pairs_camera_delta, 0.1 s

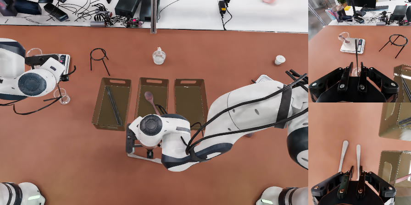R -21 203 957, -4 38 92, -2 -92 38, 27. L -453 -108 932, -28 -17 95, 95 -16 26, 31. Camera 961, 2 -45 -89

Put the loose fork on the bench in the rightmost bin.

R: position x=-3 y=+0 z=+10 rotation rx=+1.6 ry=+0.3 rz=+0.3 grip=-1 | L: position x=+0 y=+0 z=+0 rotation rx=+0.0 ry=-0.1 rz=+0.0 grip=+1
